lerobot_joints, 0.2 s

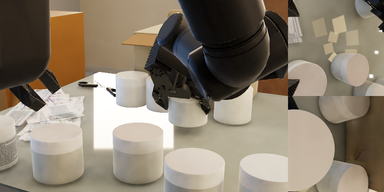R joints -33 -13 41 -81 -62 40 -50, 591 -50 46, 68 3 -73, 4 -100 0, 98. L joints 3 77 -26 -141 41 41 -17, 299 149 119, 26 -58 -77, -93 -38 -2, 107. Camera -359 -398 397, 85 43 -30, 45 -89 0
{"right_j1.pos": -33.2, "right_j2.pos": -12.5, "right_j3.pos": 41.2, "right_j4.pos": -80.7, "right_j5.pos": -61.8, "right_j6.pos": 40.4, "right_j7.pos": -49.7, "right_grip.pos": 91, "left_j1.pos": 2.8, "left_j2.pos": 76.9, "left_j3.pos": -25.6, "left_j4.pos": -140.7, "left_j5.pos": 41.0, "left_j6.pos": 40.6, "left_j7.pos": -16.5, "left_grip.pos": 99}

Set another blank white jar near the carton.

{"right_j1.pos": -35.0, "right_j2.pos": -11.3, "right_j3.pos": 41.6, "right_j4.pos": -78.1, "right_j5.pos": -60.9, "right_j6.pos": 39.7, "right_j7.pos": -48.9, "right_grip.pos": 54, "left_j1.pos": 6.0, "left_j2.pos": 79.1, "left_j3.pos": -25.6, "left_j4.pos": -141.9, "left_j5.pos": 38.6, "left_j6.pos": 39.2, "left_j7.pos": -17.7, "left_grip.pos": 100}
